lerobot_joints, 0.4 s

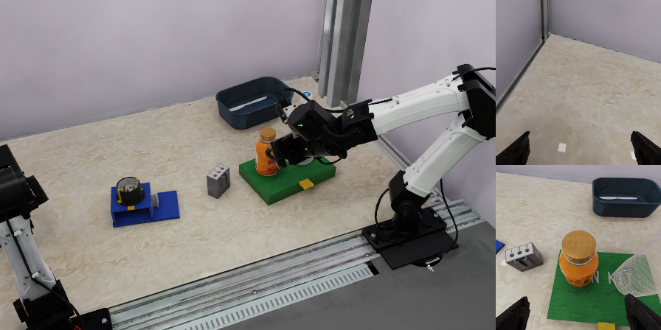R joints 62 64 38 -19 37 31, 230 -183 154, 80 22 -57, 26 -97 -1, 92. L joints 14 90 22 44 13 -10, 384 451 82, 92 -1 -40, 9 -97 24, 94. Camera -643 245 909, 72 -27 -64, -36 -93 -1
{"right_j1.pos": 62.2, "right_j2.pos": 63.6, "right_j3.pos": 38.3, "right_j4.pos": -19.3, "right_j5.pos": 37.1, "right_j6.pos": 31.3, "right_grip.pos": 98, "left_j1.pos": 13.5, "left_j2.pos": 89.8, "left_j3.pos": 21.9, "left_j4.pos": 44.0, "left_j5.pos": 12.6, "left_j6.pos": -10.0, "left_grip.pos": 100}

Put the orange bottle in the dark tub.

{"right_j1.pos": 55.5, "right_j2.pos": 72.1, "right_j3.pos": 37.1, "right_j4.pos": -7.2, "right_j5.pos": 32.2, "right_j6.pos": 25.8, "right_grip.pos": 98, "left_j1.pos": 13.5, "left_j2.pos": 89.8, "left_j3.pos": 21.9, "left_j4.pos": 44.0, "left_j5.pos": 12.6, "left_j6.pos": -10.0, "left_grip.pos": 100}
